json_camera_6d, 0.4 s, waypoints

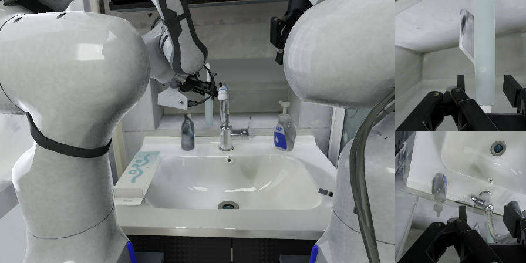R 220 -172 655, -6 77 64, -96 14 -25, 53. L 42 -137 991, 61 22 76, -74 -19 64, 54. Camera 375, -5 -94 -34
{"right": {"position": [0.220, -0.172, 0.655], "rotation": [0.285, 0.628, -0.724, -0.957, 0.141, -0.254], "gripper": 0.053}, "left": {"position": [0.042, -0.137, 0.991], "rotation": [-0.283, 0.958, -0.051, -0.742, -0.185, 0.644], "gripper": 0.054}}

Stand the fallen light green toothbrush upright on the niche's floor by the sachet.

{"right": {"position": [0.220, -0.173, 0.655], "rotation": [0.285, 0.628, -0.724, -0.957, 0.141, -0.255], "gripper": 0.052}, "left": {"position": [0.012, -0.141, 0.953], "rotation": [-0.283, 0.958, -0.050, -0.741, -0.185, 0.646], "gripper": 0.054}}
